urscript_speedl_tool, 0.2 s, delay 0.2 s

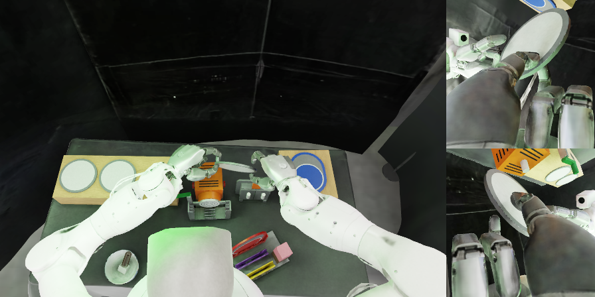R 116 932 430, -42 84 33, -16 29 -94, 31, tips -48 -75 198, -46 -115 198, -26 -78 97, -6 -80 91, 13 -87 80. L 5 929 450, 77 63 13, 5 -27 96, 4, tips -39 89 189, -40 101 189, -25 78 97, -4 81 92, 15 85 82. Camera 1220, 2 88 48, 100 -2 0

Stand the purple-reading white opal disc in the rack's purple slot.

speedl(in_tool([-0.010, 0.004, 0.013, 0.00, 0.00, 0.00]), a=5) # right
rq_move(170) # right
set_thumb([0.000, 0.000, 0.000]) # right
set_index([0.000, 0.000, 0.000]) # right
set_middle([0.000, 0.000, 0.000]) # right
set_ring([0.000, 0.000, 0.000]) # right
set_little([0.000, 0.000, 0.000]) # right
speedl(in_tool([0.000, 0.000, 0.000, 0.00, 0.00, 0.00]), a=5) # left
rq_move(255) # left
set_thumb([0.000, 0.000, 0.000]) # left
set_index([0.000, 0.000, 0.000]) # left
set_middle([0.000, 0.000, 0.000]) # left
set_ring([0.000, 0.000, 0.000]) # left
set_little([0.000, 0.000, 0.000]) # left
